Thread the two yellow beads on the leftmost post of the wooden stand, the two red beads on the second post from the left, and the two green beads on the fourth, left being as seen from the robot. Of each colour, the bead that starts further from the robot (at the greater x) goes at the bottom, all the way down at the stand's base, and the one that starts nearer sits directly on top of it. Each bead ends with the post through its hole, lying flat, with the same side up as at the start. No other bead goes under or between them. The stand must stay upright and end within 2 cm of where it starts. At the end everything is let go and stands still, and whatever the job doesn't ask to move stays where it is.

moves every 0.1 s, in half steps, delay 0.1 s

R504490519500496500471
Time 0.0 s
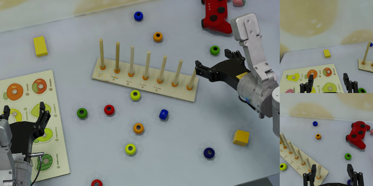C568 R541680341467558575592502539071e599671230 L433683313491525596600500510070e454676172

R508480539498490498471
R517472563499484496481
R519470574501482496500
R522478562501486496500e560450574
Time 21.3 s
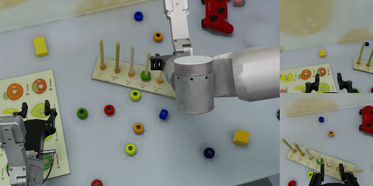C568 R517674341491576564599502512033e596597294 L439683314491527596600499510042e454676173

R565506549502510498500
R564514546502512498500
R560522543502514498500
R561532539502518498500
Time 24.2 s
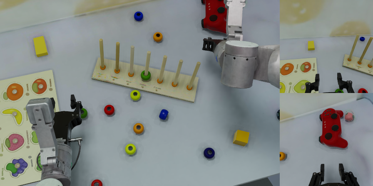C568 R550696363506573568600500491033e609608289 L460697324493540591599491512042e458679186

L686536549477518503500e535508597
L666518535481518510500e530500588
L630506523489514514500e524496570
L583500513494510509500e515496544
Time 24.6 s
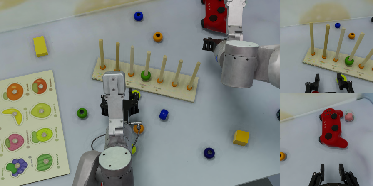C568 R550696363506573568600500491033e609608289 L491702331499552585600498503042e463680201

L536500505497506504500e506498518
L508500502
hold
hold
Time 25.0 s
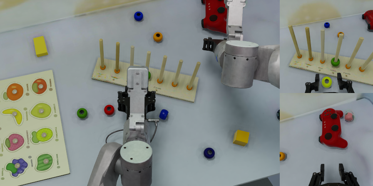C568 R550696363506573568600500491033e609608289 L496702332500553585600500500042e464680205

hold
L498520502
L491536504
L489540502
L492532500e470498508
L498520500e469498512
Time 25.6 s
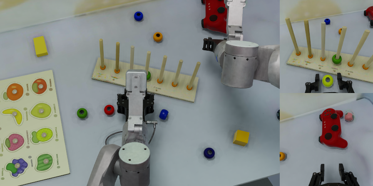C568 R550696363506573568600500491033e609608289 L495708332500554584600498501042e462680205

L498512502
L500504500500500502494
L498502500500500500494
L498500500500500500488
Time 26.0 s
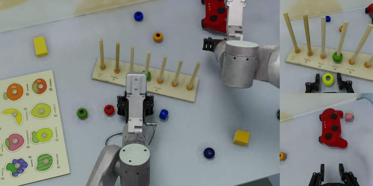C568 R550696363506573568600500491033e609608289 L495710333500554584600500500037e459680207

L498500500500500500488
L498500500500500500488
L498500500500500500488
L500500500500500500488
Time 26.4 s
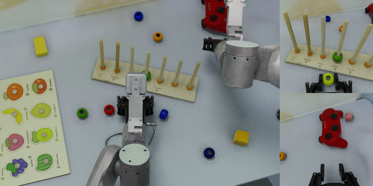C568 R550696363506573568600500491033e609608289 L495710333500554584600500500024e459680206

L500500500500500500488
L498500500500500500494
L498498500500500500494
L493476503500500500494
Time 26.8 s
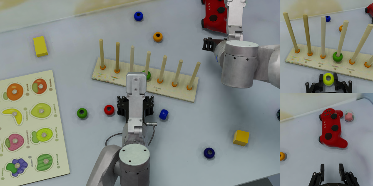C568 R550696363506573568600500491033e609608289 L495710332500554584600500500024e459680207

L489454506500500500504
L474430517500502500500e473494529
L464420523498504502500e463490541
L450408534497506505500
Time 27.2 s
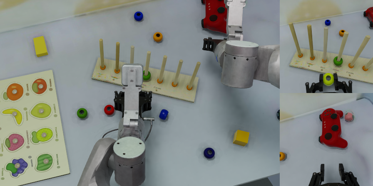C568 R550696363506573568600500491033e609608289 L491700334502556583600500498024e456679211

L449406538495508503500
L446406544493510503500
L445408546493510503500e451462580
L446418560493510503500e442448590
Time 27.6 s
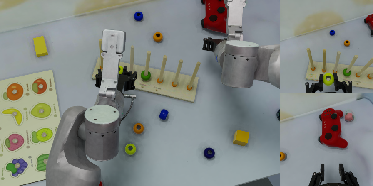C568 R550696363506573568600500491033e609608289 L483684341508562578599500490024e450673224

L444430574494508507500
L460462563495504503500
L478488544498502502500e461458541
L490508529e460466524
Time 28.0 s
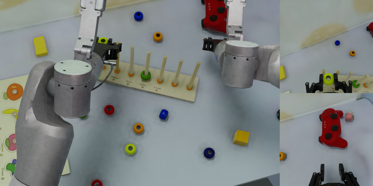C568 R550696363506573568600500491033e609608289 L477676352511565575599500485024e442665237

L485506523499502504500
L492504519
L492504517
L495504515
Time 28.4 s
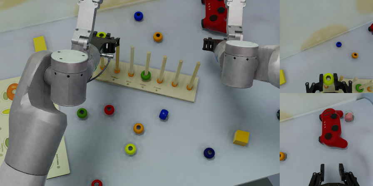C568 R550696363506573568600500491033e609608289 L475677356511566575599501484024e437660240

L495506513498500502500e472472515
L495504513e468468516
L487500512
L493498505
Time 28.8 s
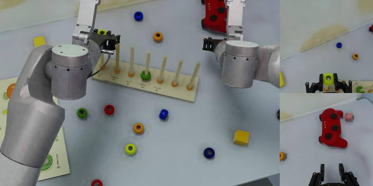C568 R550696363506573568600500491033e609608289 L475678358511566574599502484024e434656242

L498500502
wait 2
L496508497
L496516497
L495520495
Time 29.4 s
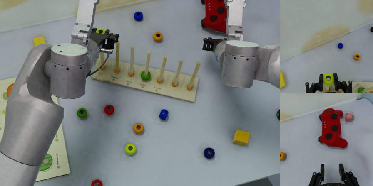C568 R550696363506573568600500491033e609608289 L474679358511566574599502484024e433656243

L497518495e478490495
L497522495e474488497
L493524496
L493546492
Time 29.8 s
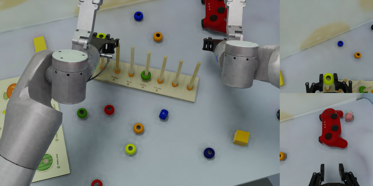C568 R550696363506573568600500491033e609608289 L474682358511566574599502484024e430655241

L494566489
L493578484
L493568486
L494550489
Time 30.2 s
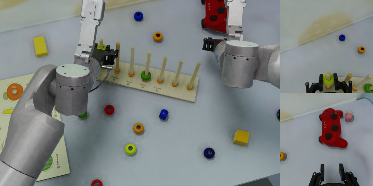C568 R550696363506573568600500491033e609608289 L474695356511566574599502484024e429657238

L496542491
L497536493
L495532493
L495524493
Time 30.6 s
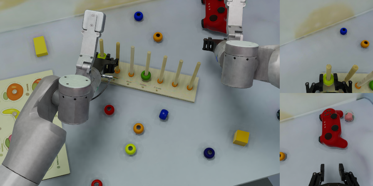C568 R550696363506573568600500491033e609608289 L473701355511566574599502484024e429659236

L497520495
L497520495
L497518495
L497518495
